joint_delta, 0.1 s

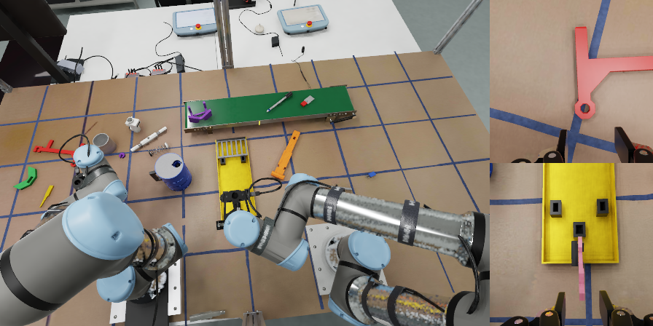R joints 149 -103 130 -127 -102 59, 140 9 173, 24 1 -97, 1 -100 -1, 34. L joints -58 -84 -143 -37 104 -73, 326 501 69, -7 25 -97, 96 28 1, 47. Camera -36 -11 1019, 42 -3 -91, -11 -99 -2

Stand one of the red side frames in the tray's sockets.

R500500500500500500499 L500498500501500502502
